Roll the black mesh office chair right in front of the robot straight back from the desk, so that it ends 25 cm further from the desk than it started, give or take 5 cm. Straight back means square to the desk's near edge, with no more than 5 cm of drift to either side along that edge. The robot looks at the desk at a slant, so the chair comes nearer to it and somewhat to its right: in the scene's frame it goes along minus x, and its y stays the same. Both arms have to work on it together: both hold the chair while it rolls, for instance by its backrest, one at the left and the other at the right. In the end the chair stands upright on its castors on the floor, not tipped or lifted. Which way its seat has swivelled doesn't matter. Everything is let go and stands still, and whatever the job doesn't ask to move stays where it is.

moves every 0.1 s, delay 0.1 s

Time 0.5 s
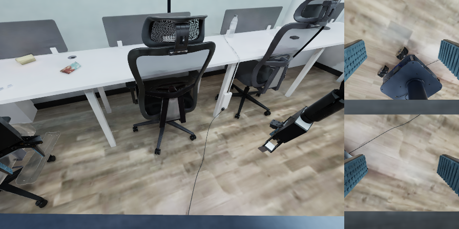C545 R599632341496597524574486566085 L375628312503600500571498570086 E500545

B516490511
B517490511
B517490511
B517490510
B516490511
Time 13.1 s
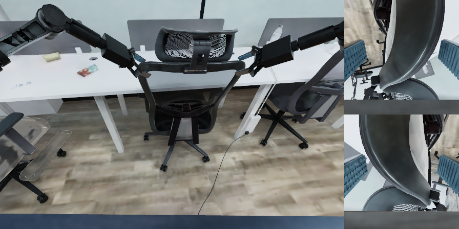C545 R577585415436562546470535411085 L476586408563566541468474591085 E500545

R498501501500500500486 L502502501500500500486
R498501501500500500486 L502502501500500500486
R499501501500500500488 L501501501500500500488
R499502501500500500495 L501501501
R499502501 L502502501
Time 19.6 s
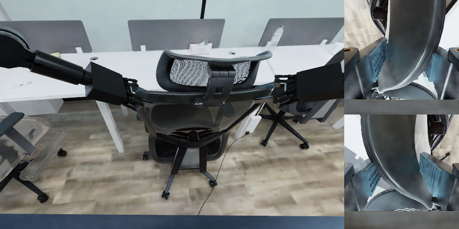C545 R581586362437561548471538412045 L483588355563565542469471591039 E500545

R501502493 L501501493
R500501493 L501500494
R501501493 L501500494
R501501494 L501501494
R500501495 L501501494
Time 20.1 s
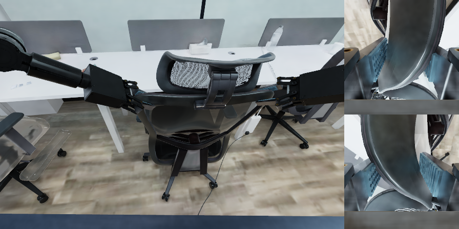C545 R581586359437561548471538412045 L483588352563565542469471591038 E500545

R500502495 L501500495
R500502495 L501500496
R500501496 L501501497
R500501497 L501501497
R500501496 L501500496
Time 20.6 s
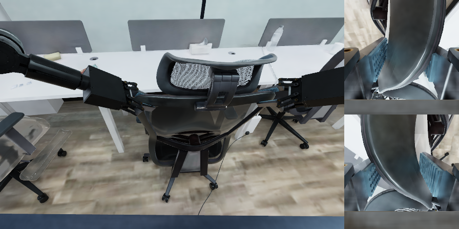C545 R582586357436561548471538413045 L483588351563565542469471591038 E500545

R500501496 L500500496
R500501496 L500501496
R500501496 L501501497
R500501497 L501500497
R500501497 L501500496
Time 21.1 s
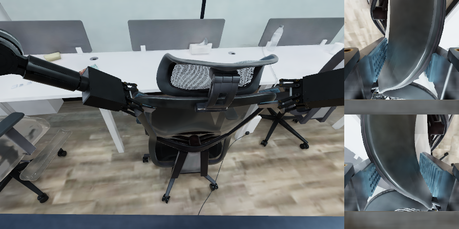C545 R582586356437561548471538412045 L484588349563565542469471591038 E500545

R500501497 L501500497
R500502497 L501500497
R500502496 L500501497
R500501496 L500501497
R500501497 L501500497
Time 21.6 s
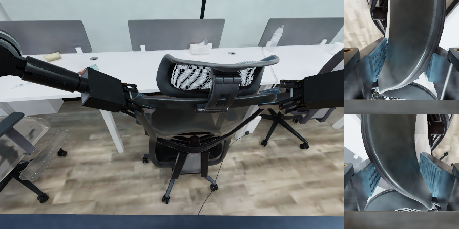C545 R582586355436561548471538412045 L484588348563565542469471591038 E500545

R500501498 L501500498
R500501498
hold
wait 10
R499501499498501501539 L500500499498499499540
R500502499498501501539 L500501499498499499540
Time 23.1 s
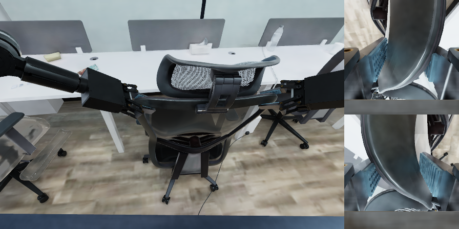C545 R582587354436561548470537412049 L484588347563565542468472591042 E500545

R500502499499500500531 L500501499500500500538
R500500500500500500512 L500500500500500500519
L500500500500500500507
hold
hold
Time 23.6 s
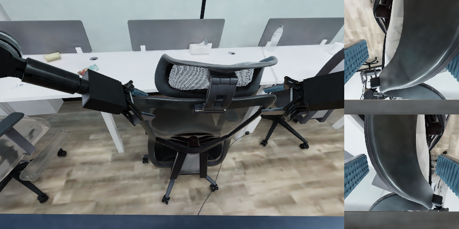C545 R581587353436561547469535412083 L485589346564565541468474591082 E500545

hold
R504496497 L496496498
R508493495 L492493495
R510491494 L490491494
R509491493 L490491494
R507494495 L493494496
R507494496 L493494495
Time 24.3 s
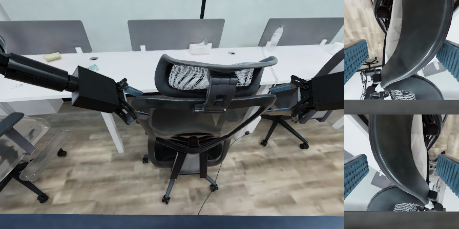C545 R584585350436562546470535411083 L480585344564565541468474591082 E500545

R509492494 L491492494
R510491493 L490491494
R509491493 L490491494
R509491494 L490492494
R510491494 L490491494
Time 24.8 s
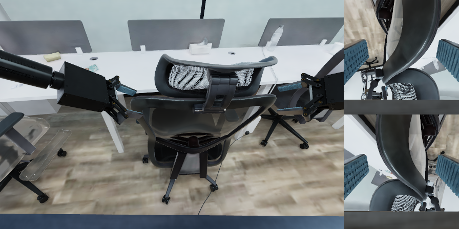C545 R589581347436562546470535411083 L476581341564565541468474591082 E500545

R510491493 L490491494
R505495496 L495495496
R505495496 L494495496
R508493494 L492493495
R510491494 L490491494
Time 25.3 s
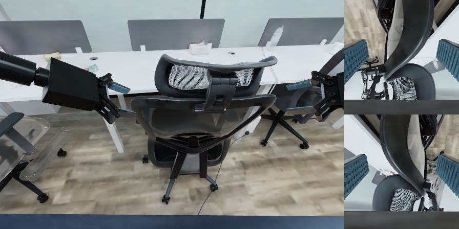C545 R593577344436562546470535411083 L472578338564565541468474591082 E500545

R510491494 L490491494
R509491493 L490492494
R509491493 L490492494
R509491494 L490491494
R506495497 L494494497
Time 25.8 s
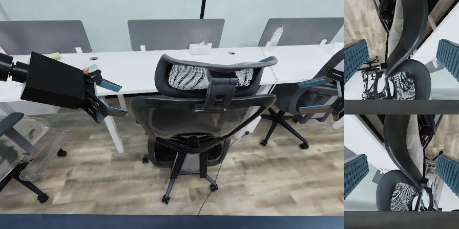C545 R597573340436562546471535411083 L467573335563565541468474591082 E500545

R502498499 L499498499
hold
hold
hold
hold
